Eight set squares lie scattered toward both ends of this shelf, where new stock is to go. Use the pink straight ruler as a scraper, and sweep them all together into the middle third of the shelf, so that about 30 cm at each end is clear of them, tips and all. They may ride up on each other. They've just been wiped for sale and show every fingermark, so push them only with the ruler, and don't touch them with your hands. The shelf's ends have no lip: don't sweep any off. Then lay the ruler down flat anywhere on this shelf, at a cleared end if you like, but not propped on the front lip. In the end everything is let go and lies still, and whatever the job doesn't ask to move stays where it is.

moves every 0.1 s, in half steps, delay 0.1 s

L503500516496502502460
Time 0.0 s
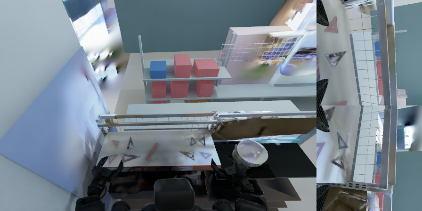C546 R593732360472527592596500529095e590753234 L426733358522526594597503476095e431752231

L506500532490504503460
L518496563481510509460
L524496588473514512470e374468678
L555496574473516512487e387444673
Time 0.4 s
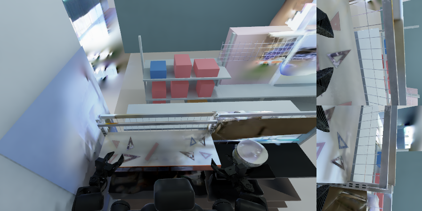C546 R593732360472527592596500529095e590753234 L428735364524536590596502473059e422753243

L579504547473516514495
L605520519469516514500e405392604
L624534500463516516500e396356588
L643550487457518517500e404326598
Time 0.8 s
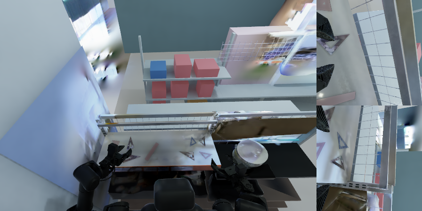C546 R593732360472527592596500529095e590753234 L445737375531554578592504461047e401738271

L644566479451516521500e446344629
L626570478451510521500e501396644
L620562480455510521500e542436653
L589542488469508518500e544458619
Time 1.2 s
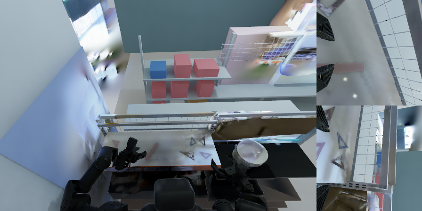C546 R593732360472527592596500529095e590753234 L468743373534571562588500452047e393720288

L558520498483508513500e535470578
L522502503496504506500
L504498504
hold
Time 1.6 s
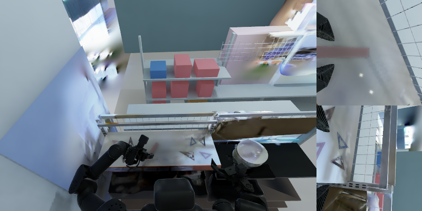C546 R593732360472527592596500529095e590753234 L480749371530582549586500448047e399714303

hold
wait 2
L500506502500500500492
L500514502500500500492
L500532502498500500494
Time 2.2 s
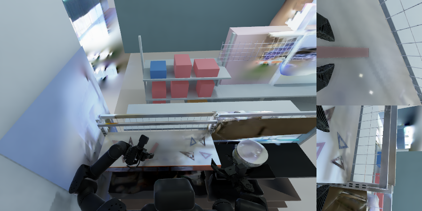C546 R593732360472527592596500529095e590753234 L480750371530582549586500448043e399715303

L500544504
L500540502
L500530500
L500522500
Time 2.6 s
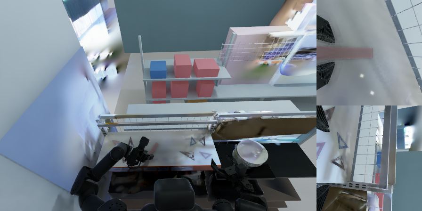C546 R593732360472527592596500529095e590753234 L480757372529582549586500448040e400718302

L500518498
L500512498500500500460
L502508498500500500460e494496494
L502506496500500500470e494494496
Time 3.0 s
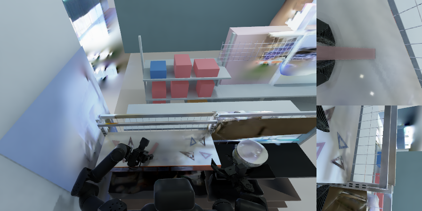C546 R593732360472527592596500529095e590753234 L480760373530582550586500449028e400720301

L498508496500500500474
L498508496498500500474
L498508494498500500474
L498508494
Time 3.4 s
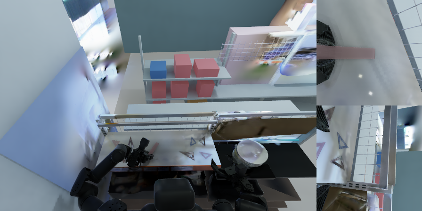C546 R593732360472527592596500529095e590753234 L480760373530581550586500449026e400719301

L498508496
L498506496
L498506496
L498508496
L498508496
L498506496
L498506496
L498508496
R493500516494500506460 L498500496
R488500529489500509460 L498494496
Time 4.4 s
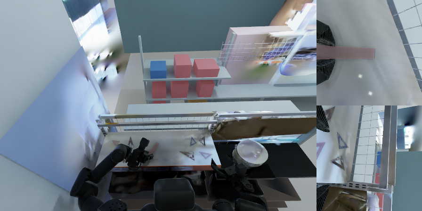C546 R593732360472527592596500529095e590753234 L480760373530581550586500449026e400719300

R472488562481498517460e551520674 L498478498
R456490587470498526460e606478687 L498462502
R428468586474498526468e617448646 L508460506500496494490
R405486570462500534479e630422597 L518468507497490488490
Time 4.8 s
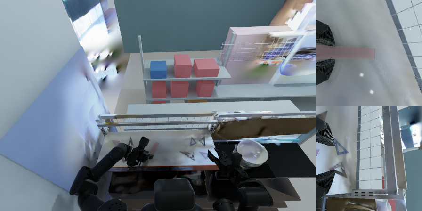C546 R586734370467536587594517528045e601755259 L481755372530582549586498449026e399718302

R362492551453500539489e629412582 L537470510494480474490
R337504536443502542500e611414585 L557470512491474459490
R322526521431502542500e578426597 L566470508487472453490
R317544512427502539500e537448611 L568470508487468453490
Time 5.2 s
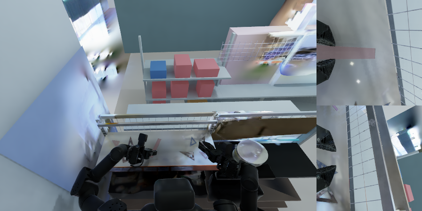C546 R570727379460536584590532529029e613748269 L488750374538578550590480461026e400719301

R319548506434498532500e495472612 L570470508487468453490
R333528505454494523500e457496601 L572472505487470451490
R359502511473496522500 L566472506489472455490
R369494512477496523500 L562474504489474459490
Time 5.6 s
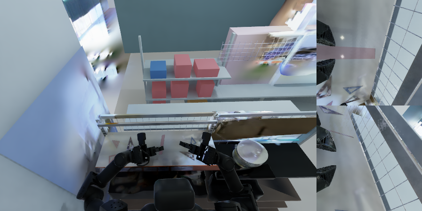C546 R537734382450557565579561508029e613743289 L502743377551567554584447486026e405730298

R407494508483496517500 L540482503492482471490
R442492504491496511500e486490529 L524490500495490484490
R476496502e507488512 L508492505501494492490
R496502500 L504496500
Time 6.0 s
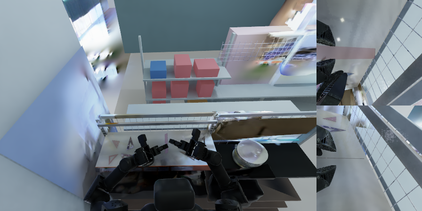C546 R517733383441557557570571501029e603744299 L511740377557558558571430501026e412739296

hold
L498496502
L498494502
L498494502
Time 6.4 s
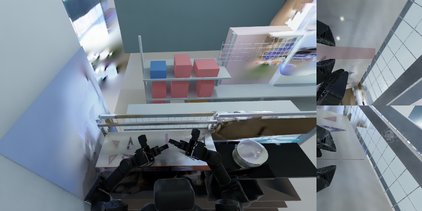C546 R517733383441558557570571501029e603744299 L512740377557558558571429501026e412739295

hold
hold
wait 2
R498504504
R494506506
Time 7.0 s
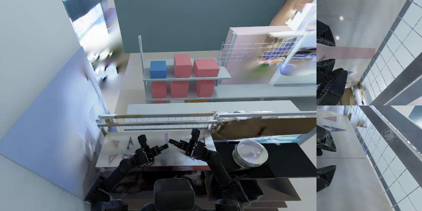C546 R517733384441558556570571501029e603744299 L512739377557557558570429501026e412739295

R487510513
R481514517e501492512
R481516519e503490512
R485520519
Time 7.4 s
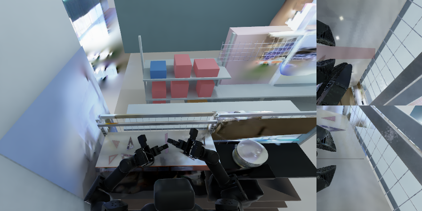C546 R514736386441557556570571501029e603743300 L512739377557557558570429501026e412739295

R487514513500500498472
R490506507500500500472
R494500504500500500481
hold
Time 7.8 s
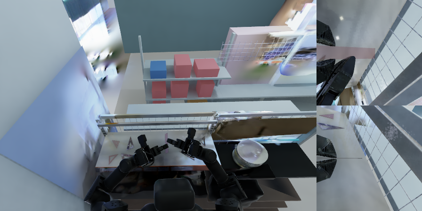C546 R512738389441558556571571501004e602743302 L512739377557557558570429501026e412739295

hold
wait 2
L500500500500502500514
L500500500500502500513
L500498500500500500510
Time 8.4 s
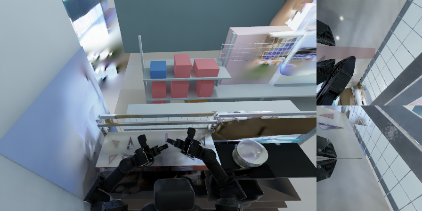C546 R512738389441558556571571501002e602743302 L511739377558557558570429500030e412739295

L498500502500500500505
R500500500500500498500 L496496498
R500500500500500494499 L490492493
R500498500500502474499 L477484482498500496500
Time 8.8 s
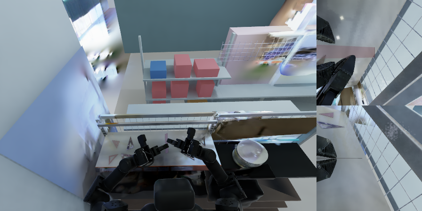C546 R512739389442559556572570500002e601742304 L511738377558557558570429500038e411739294

R502500500501504454499e492448570 L466478474499500490500
R504490504502502438500e490414596 L442478462500498472500
R522492507503502422500 L427482451499498456500
R559488516505502428500 L409500446497496448487
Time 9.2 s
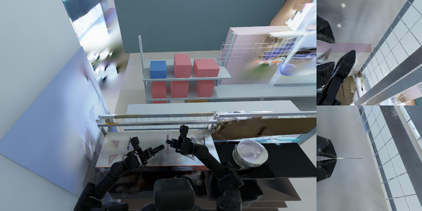C546 R513741388468577555592540497002e601729316 L504731371568546558557418499038e403736281

R618496528507506426499e562264558 L407508444496498442487
R654494538507508450499e572344501 L407514444494498443490
R654492538508504474500 L405514452494496443500
R649508526503504490500 L430510465495496458500
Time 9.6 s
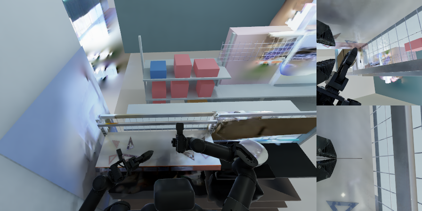C546 R529742390498583556600504497002e611697326 L489728360580517557522403497026e397733252

R641516517 L451512483494494474500
R645516517 L479504491497498488500
R647516517 L490506499
R647516519
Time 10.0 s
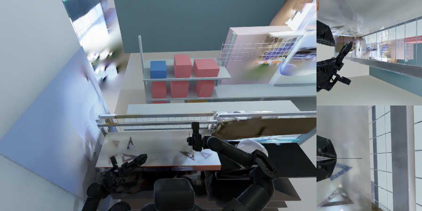C546 R561746395501582557600500497002e628692311 L479729355581500558500400500026e402736240

R647516517
R637514517
R627512514
R584508509
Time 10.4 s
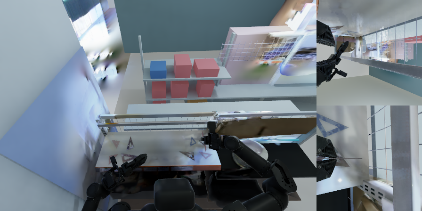C546 R587749399502582557600500497002e636690299 L479729355581500558500400500026e402736240

R550502505
R518500501
R510498501
hold
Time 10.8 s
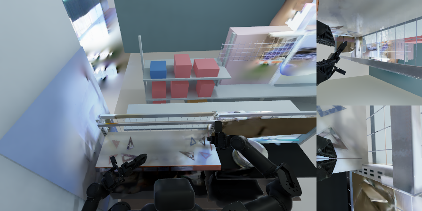C546 R596750400503582557600500495002e638689295 L479729355581500558500400500026e402736241

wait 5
R500506500500500500509
R500512500
R500524502
R500532500
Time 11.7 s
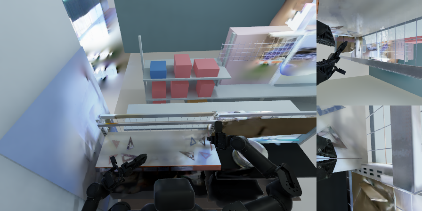C546 R597751400503582558600500495003e638689295 L479729355581500558500400500026e402736240

R498530498
R498522500
R496514500498500500514
R498508500498500500506
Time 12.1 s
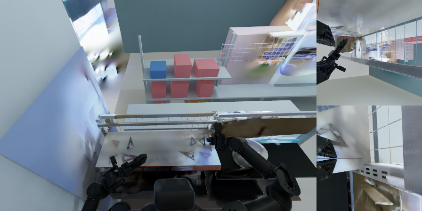C546 R597755401503582558600500495004e638690295 L479729355581500558500400500026e402736240

R498506498
R498506498
R484506497500498500495
R470506498500496500495
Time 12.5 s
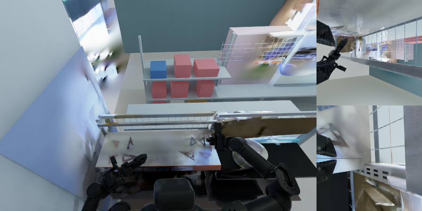C546 R597756401503582557600500495007e638690295 L479729355581500558500400500026e402736240

R438506496500492500500
R414506495500488500500
R398506493498484502500
R396506493498484502500
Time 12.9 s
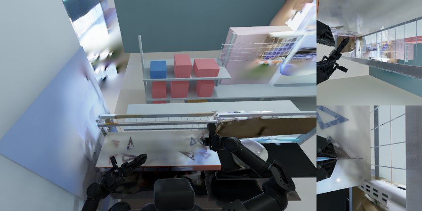C546 R585756401500581558600500500002e635692300 L479729355581500558500400500026e402736240

R392506491498486500509e469530544
R392506489498486500500e465532546
R388508491498484502500
R392506491498484502500
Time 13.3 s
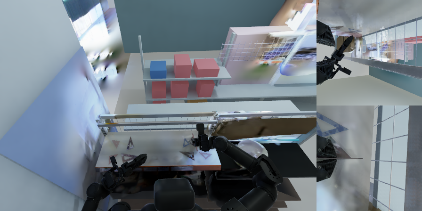C546 R565756400495582557600499509003e629696309 L479729355581500558500400500026e402736240

R392506491498484502500
R396506491500486500500
R396504491500486500500e447528545
R394504491498484500500e441528544
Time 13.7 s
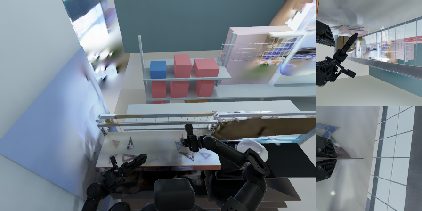C546 R544756399490582557598499519003e620699318 L479729355581500558500400500026e402736240

R394504493498486502500
R396504493500486502500
R416504493500488500500
R434504494498490500500
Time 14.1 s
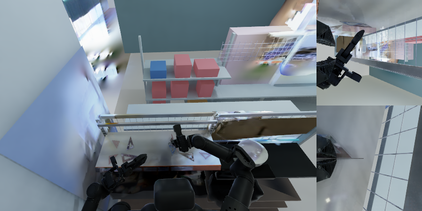C546 R525757398484582555596500528003e609703325 L479729355581500558500400500026e402736240

R468494496
R494484496
R530472498502502498500
R550466497502504500500
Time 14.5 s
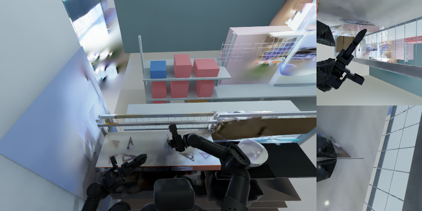C546 R520755397482582554595500531003e606702327 L479729355581500558500400500026e402736240

R585476487502510500500
R611490481502514500500
R630502474500516500500
R636502471498518500500
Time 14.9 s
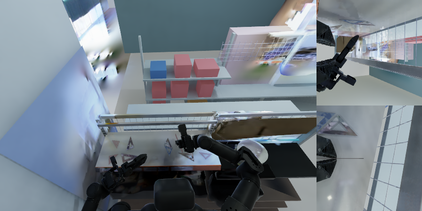C546 R537751394486582556597500525003e618700319 L479729355581500558500400500026e402736240

R638502469498518498500
R638500471500518498500
R638502469500518500500e562484402
R642502469500520500500e555478397
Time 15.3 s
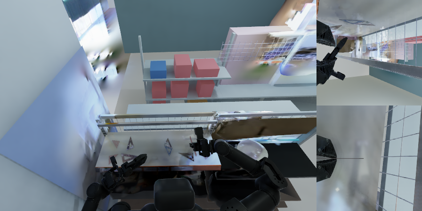C546 R561751389492582556599500514003e632696304 L479729355581500558500400500026e402736240

R642506467500520498500
R640504467500518498500
R624500472498516498500
R610500477498516498500
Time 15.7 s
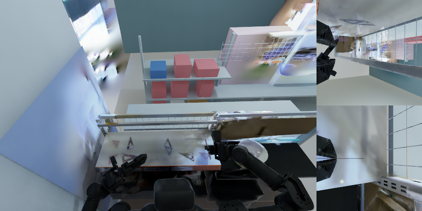C546 R591752382499582557600501501003e642689282 L479729355581500558500400500026e402736240

R565500488500510498500
R535500492
R508502497
R502502498
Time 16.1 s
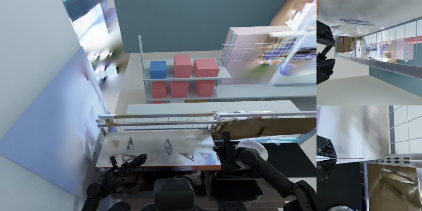C546 R603751380503582557600500495003e644685275 L479729355581500558500400500026e402736240

hold
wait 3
R500506498
R500510498
R496518498
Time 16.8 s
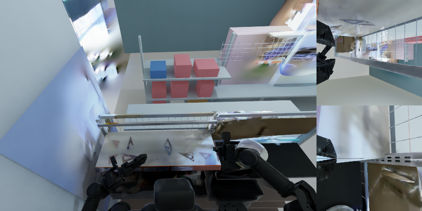C546 R603752380503582557600500495003e644685274 L479729355581500558500400500026e402736240

R496522496
R496520496
R498514496
R500508498500502500514
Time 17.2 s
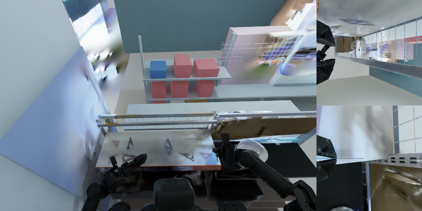C546 R603756379503582557600500495003e644686274 L479729355581500558500400500026e402736240

R500504498500500500506
hold
R500500500
R486502499500500500495
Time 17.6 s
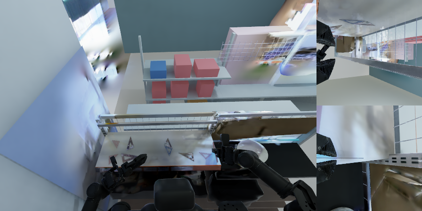C546 R603756379503582557600500495007e644686275 L479729355581500558500400500026e402736240

R474502498500498500495
R438504496500492502500
R414506496500490502500
R396506495498486502500
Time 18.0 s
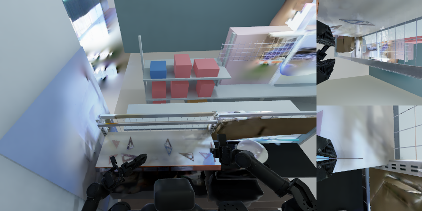C546 R598756379503582558600499496002e644687276 L479729355581500558500400500026e402736240

R392506493498486502500
R386506491498486504509
R500500500500500500500
R500500500500500500500
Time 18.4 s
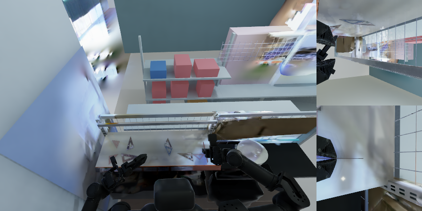C546 R582756379499582558600500502003e642692285 L479729355581500558500400500026e402736240

R536498506501512492500
R482500501
R496500500
hold
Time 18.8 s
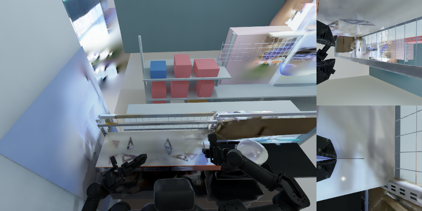C546 R584756379502582558600498499003e642692285 L479729355581500558500400500026e402736240

hold
R506488500
R514476501
R522466505
R524466506
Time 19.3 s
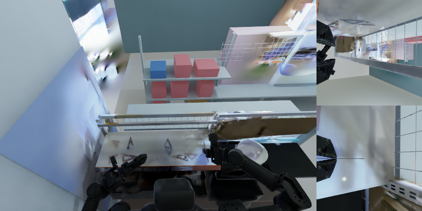C546 R585754379502582557600498500003e642691284 L479729355581500558500400500026e402736240

R514478505
R508488505
R502496502
R502496502
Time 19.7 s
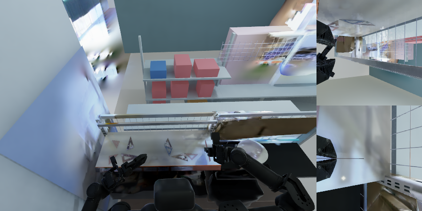C546 R587751379502582557600498500003e642690283 L479729355581500558500400500026e402736240

R502496502
R502496502
R502498502
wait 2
R492500503500498500500
R480500505500494500500
R455502507500488502500
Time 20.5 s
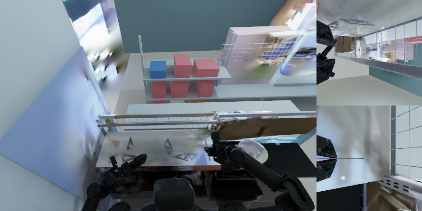C546 R586751379501582557600498501003e642690284 L479729355581500558500400500026e402736240

R439504510500486504500
R447506509500488504500
R464506506500492502500
R482512503
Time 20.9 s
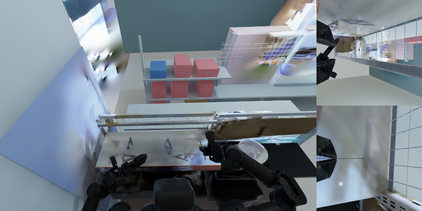C546 R577751381495582557600500508003e640693288 L479729355581500558500400500026e402736240

R492516499
R498520498
R498522498
R496518496
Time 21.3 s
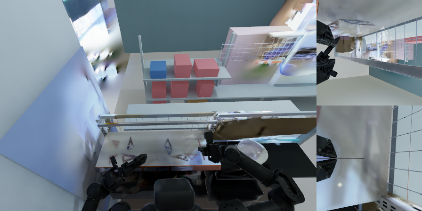C546 R576754382495582558600500509003e640694290 L479729355581500558500400500026e402736240

R496514496
R496510498500498500514
R496508496500498500506
R496506496
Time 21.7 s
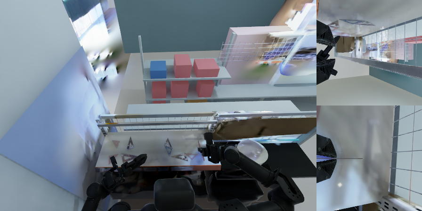C546 R576755382495581558600500509007e640694289 L479729355581500558500400500026e402736240

R496506496
R484508495498498500495
R470508494498496500495
R436506494498492500500
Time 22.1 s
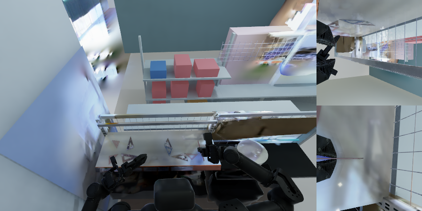C546 R576756381495582558600499509004e640695290 L479729355581500558500400500026e402736240

R412506492500490500500
R392506489500488502500
R393506487498486502500e456550559
R389506487498486502509e450550561
